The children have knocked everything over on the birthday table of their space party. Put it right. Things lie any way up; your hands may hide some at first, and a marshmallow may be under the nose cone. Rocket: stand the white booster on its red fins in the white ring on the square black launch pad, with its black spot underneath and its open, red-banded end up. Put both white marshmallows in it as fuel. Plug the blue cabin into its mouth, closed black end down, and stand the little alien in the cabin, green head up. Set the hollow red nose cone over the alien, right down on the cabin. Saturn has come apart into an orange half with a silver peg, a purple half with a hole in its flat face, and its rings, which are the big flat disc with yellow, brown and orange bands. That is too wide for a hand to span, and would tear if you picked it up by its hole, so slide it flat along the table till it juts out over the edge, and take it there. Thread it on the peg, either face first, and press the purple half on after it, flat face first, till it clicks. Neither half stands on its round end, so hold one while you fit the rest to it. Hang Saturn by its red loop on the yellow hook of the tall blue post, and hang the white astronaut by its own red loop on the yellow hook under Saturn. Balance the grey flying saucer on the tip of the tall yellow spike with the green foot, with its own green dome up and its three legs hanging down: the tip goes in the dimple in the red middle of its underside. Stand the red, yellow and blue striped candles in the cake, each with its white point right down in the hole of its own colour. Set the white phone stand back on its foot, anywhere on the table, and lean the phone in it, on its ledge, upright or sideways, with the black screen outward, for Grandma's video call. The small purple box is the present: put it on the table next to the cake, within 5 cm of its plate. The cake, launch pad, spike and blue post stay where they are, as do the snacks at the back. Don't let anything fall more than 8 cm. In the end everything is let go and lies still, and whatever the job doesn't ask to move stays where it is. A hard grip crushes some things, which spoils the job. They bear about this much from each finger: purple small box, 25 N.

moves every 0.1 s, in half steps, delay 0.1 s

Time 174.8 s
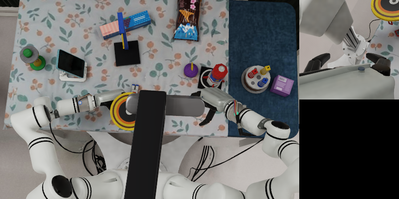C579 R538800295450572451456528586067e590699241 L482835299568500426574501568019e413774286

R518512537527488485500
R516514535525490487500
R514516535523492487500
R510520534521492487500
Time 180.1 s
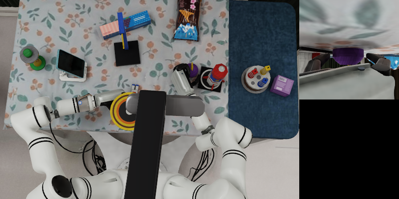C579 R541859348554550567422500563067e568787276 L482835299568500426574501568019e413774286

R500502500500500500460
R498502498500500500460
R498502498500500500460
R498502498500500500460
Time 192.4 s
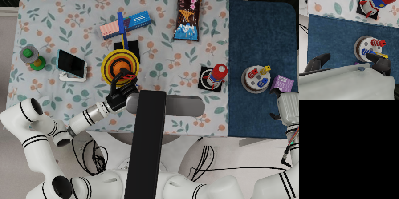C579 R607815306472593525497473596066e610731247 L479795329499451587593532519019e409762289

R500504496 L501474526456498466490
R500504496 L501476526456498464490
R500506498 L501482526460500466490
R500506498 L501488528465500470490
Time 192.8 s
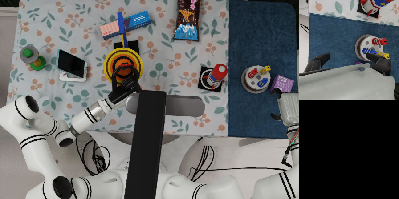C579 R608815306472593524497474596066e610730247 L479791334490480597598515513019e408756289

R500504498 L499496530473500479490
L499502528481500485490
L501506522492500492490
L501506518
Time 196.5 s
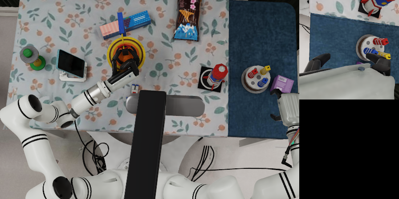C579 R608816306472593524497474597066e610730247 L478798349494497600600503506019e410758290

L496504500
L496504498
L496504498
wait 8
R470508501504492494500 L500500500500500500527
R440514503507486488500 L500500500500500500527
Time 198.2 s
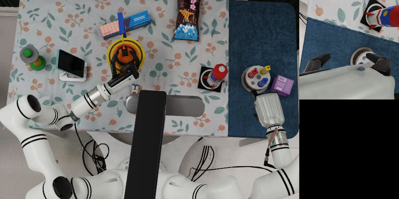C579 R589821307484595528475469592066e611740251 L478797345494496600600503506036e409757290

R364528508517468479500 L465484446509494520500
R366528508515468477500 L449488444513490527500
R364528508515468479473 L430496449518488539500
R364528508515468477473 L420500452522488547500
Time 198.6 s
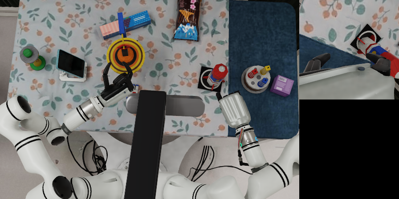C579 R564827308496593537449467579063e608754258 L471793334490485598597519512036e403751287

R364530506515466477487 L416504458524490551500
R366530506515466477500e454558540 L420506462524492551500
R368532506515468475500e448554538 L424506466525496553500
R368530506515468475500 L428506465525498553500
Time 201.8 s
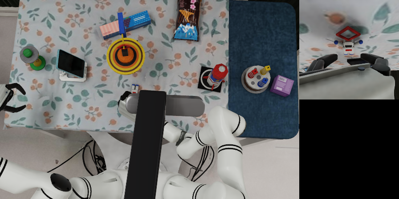C579 R483852317509571570401499513042e561777284 L390810308574567504494501600036e384720257

L489518523526510547500
L495520524526508549500e488520495
L501520524522506541500e488522497
L503516524518504533500
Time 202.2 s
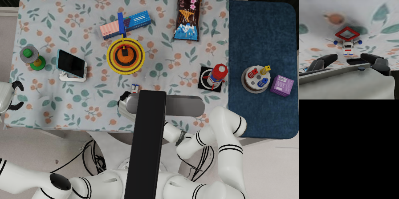C579 R482852317508571570401499513042e562778283 L388814312545588514506481598036e382723256

L505512520513502523500
L507508516509500514500
L502504508504500506500
L502502504
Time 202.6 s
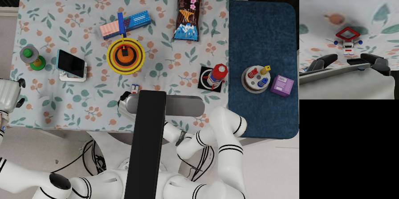C579 R483852317509571570401499513042e562778283 L388816315530593521511475596036e381727257

hold
hold
hold
hold
hold
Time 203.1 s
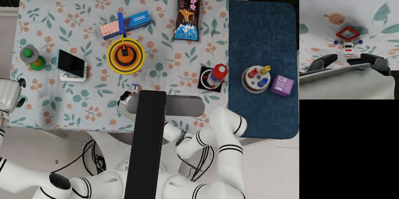C579 R483852317509571570401499513042e562778283 L388816315530593521511475596036e381727257

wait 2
R502508508
R503518516
R505524520502498498500
R503524514
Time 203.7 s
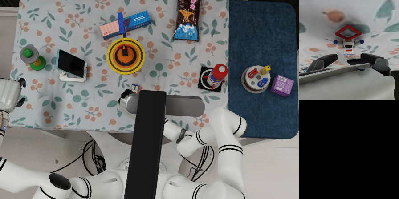C579 R483853320509571570401499513042e562778283 L388816316530593521511474596036e381727257

R503520512
R500516506
R500514504
R498512504
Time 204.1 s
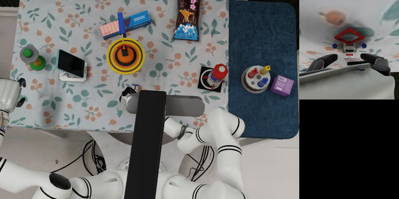C579 R484856323509570571401499513042e561780282 L388816316530593521511474596036e381727257

R500512506
R500512504
R500510504
R498510502
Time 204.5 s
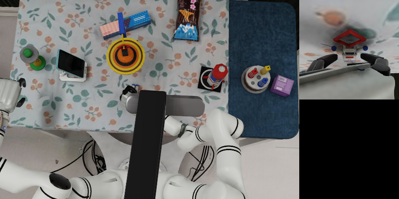C579 R484858325509570571401499513042e560781282 L388816316530593521511474596036e381727257

R498506500498500500460
R498504496498498500460
R498502496500498500479
R498502496500500498479
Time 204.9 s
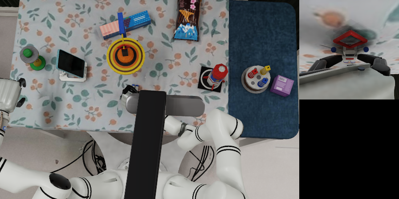C579 R484859325508571570401499512025e560781282 L388816316530593521511474596036e381727257

R500502498500500498479
R498502496
hold
hold
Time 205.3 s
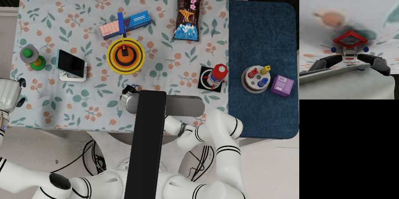C579 R484859325509571570401500513025e560781282 L388816316530593521511474596036e381727257

hold
R502486500498500500490
R506468502496502502490
R521456515490506506490
R535454522482510511490
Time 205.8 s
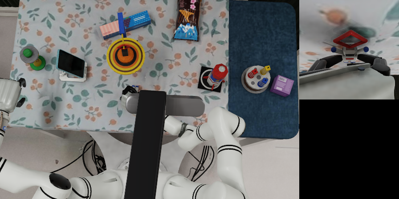C579 R485856324508573568401500512025e562777283 L388816316530593521511474596036e381727257

R552462532471516515490
R558468535461520520490
R558472541459524520490
R554474542459524520490
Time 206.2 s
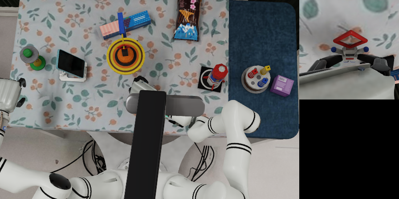C579 R494850328505589546404492525025e570766286 L388816316530593521511474596036e381727257

R544476542457524522490
R538478546459526522490
R526476547461526522490
R518478543461526524490
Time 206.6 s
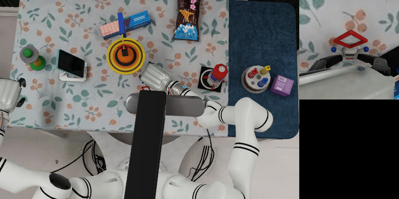C579 R502846336492599509413488549025e576758286 L388816316530593521511474596037e381727257

R506478544461528524490
R500478544463528524490
R488476545463528524490
R484478545463528524490
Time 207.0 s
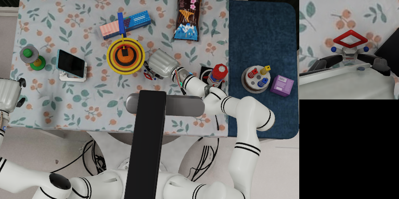C579 R502843342475596485426491567025e575755286 L388816316530593521511474596037e381727257

R470480543465530524490
R462484540465530524490
R449486532467530526490
R447492529473526521490
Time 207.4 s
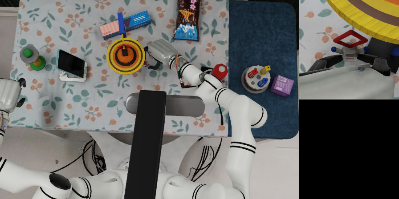C579 R496840351453582469444500583025e570756288 L388816316530593521511474596037e381727257

R447500515477520519490
R452506508485514513490
R466508502492508506490
R476506497
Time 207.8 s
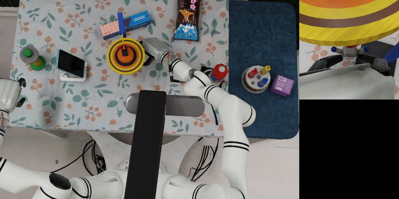C579 R487841353441572464455507589025e564759289 L388816316530593521511474596037e381727257

R490502498
R496498500
R498496502
R496496504
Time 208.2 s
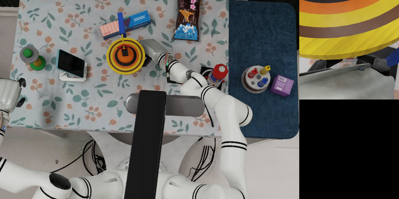C579 R485842352440571464456508589025e562760289 L388816316530593521511474596037e381727257

R498494504
R498494502
R498496502
R500496504
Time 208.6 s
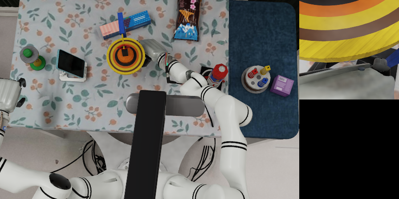C579 R485841352440571464456507589025e562760289 L388816316530593521511474596037e381727257

hold
hold
hold
R498504498500494500490
R494506494500490500490
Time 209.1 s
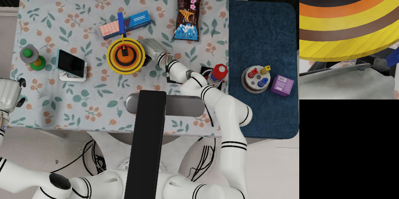C579 R485841353439570464456507589025e562760289 L388816316530593521511474596037e381727257

R496514492504488494490
R491512488502492494490
R490506490
R490504490
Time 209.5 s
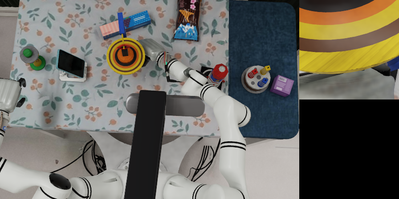C579 R484842352442572462451507587025e561761289 L388816316530593521511474596037e381727257

R485504489
R487506489
R490508490
R490510490
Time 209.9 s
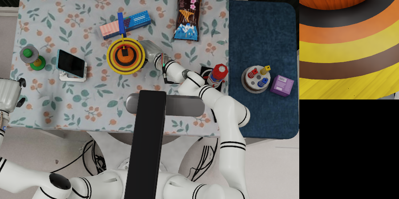C579 R482842350442572461451507587025e561762289 L388816316530593521511474596037e381727257

R492510490
R492510492
R490512492
R492512492
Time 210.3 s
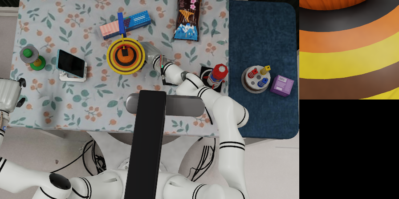C579 R480844349442572461451507587025e560763288 L388816316530593521511474596037e381727257

R494514494
R496516496
R498514496
R500510496
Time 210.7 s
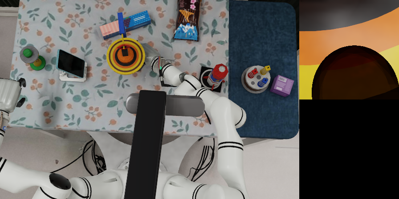C579 R479846349442572461451508587025e559765288 L388816316530593521511474596037e381727257

R500508498
R500508498
R500506498
R500504498
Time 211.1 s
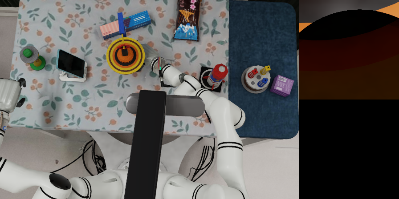C579 R479847349442572461451508587025e558766288 L388816316530593521511474596037e381727257

hold
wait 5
R500498500500500500527
R500498502500500500527
R510494508500500500520
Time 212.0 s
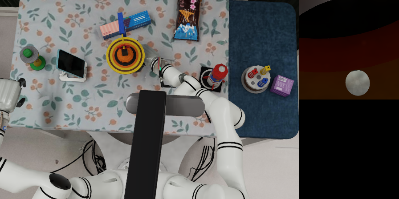C579 R479847348442571461451508587032e559766288 L388816316530593521511474596037e381727257

R521490513502500500506
R535490512
R540490508502504500500
R542494494500506500500
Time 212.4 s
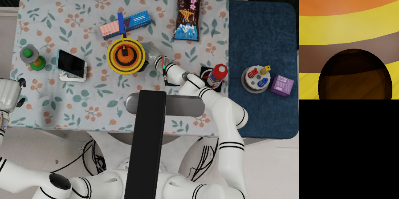C579 R483846350442572462451507587041e561765288 L388816316530593521511474596037e381727257

R537494484498512504500
R535496476498514506500
R537498472496518508500
R546506456498522506500
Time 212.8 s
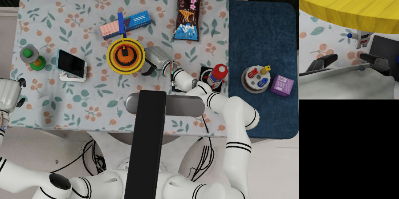C579 R491846346439572466456506590041e568762287 L388816316530593521511474596037e381727257

R553510441500526506500
R565516427500534508500
R571514425502538510500
R582514420502542510525
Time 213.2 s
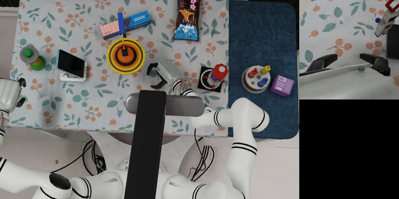C579 R504849332430569482477502597041e577764283 L388816316530593521511474596037e381727257

R588512418502546510525
R599508425503552512514
R601504433505552512505
R608498449505554512500
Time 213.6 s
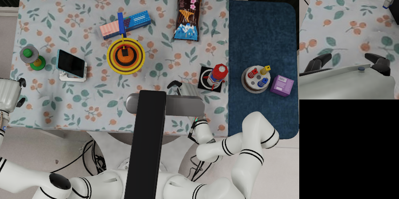C579 R521851318424565506507500600062e586776274 L388816316530593521511474596037e381727257

R610494459505556512500
R613484481505558512500
R612480495505556512500
R613472519507556512500
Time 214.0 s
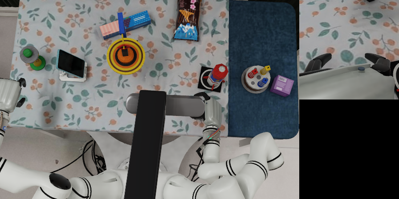C579 R547849312429557541549499587062e593787259 L388816316530593521511474596037e381727257

R612470533505554512500
R599468551504548510500
R587470560504544508500
R559478559504532506500
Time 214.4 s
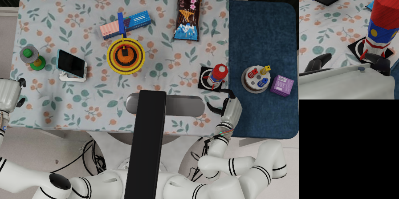C579 R567843320444552565576501565062e596787255 L388816316530593521511474596037e381727257

R537486556504522504500
R512498541502512502500
R497504528
R493506514
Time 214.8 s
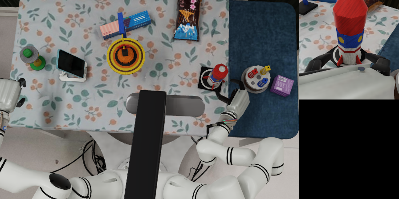C579 R572842328451550571582501557062e595787256 L388816316530593521511474596037e381727257

R496500506
hold
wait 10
R498504504500492500500
R496508508500482500500
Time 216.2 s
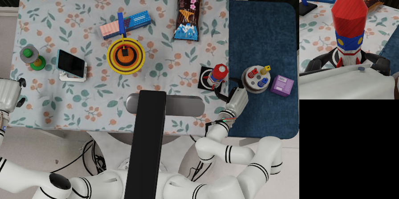C579 R571842330450550571582501558062e595787257 L388816316530593521511474596037e381727257

R497510512500474500500
R497510516500470498500
R495512518500476498500
R495514518500484498500
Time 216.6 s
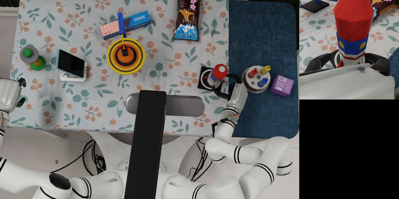C579 R569844333438549561571501571062e599782257 L388816316530593521511474596037e381727257

R491510514500488500500
R493508512500494500500
R495508512
R492508510
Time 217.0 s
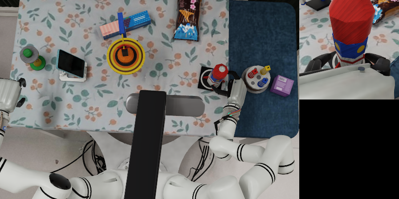C579 R567846336434550557566501575062e600780258 L388816316530593521511474596037e381727257

R490508510
R494506508
R496506506
R496506506
